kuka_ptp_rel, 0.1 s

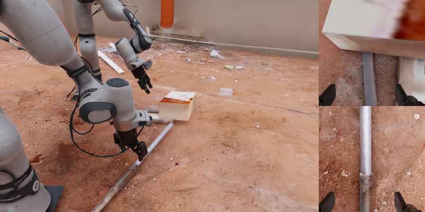R joints 46 -3 -20 -162 11 165 -40, 351 -294 86, 6 11 -99, 82 -57 -1, 89. L joints 15 0 -38 -150 95 175 -107, 420 232 139, 50 -12 -86, -17 -98 4, 89. Camera 448 -923 676, 2 87 -49, 100 -3 0

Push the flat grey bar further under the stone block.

R: PTP_REL {A1 -0.71, A2 -2.59, A3 0.26, A4 1.28, A5 -2.42, A6 -3.81, A7 1.89}
R: GRIP(89.2)
L: GRIP(88.8)
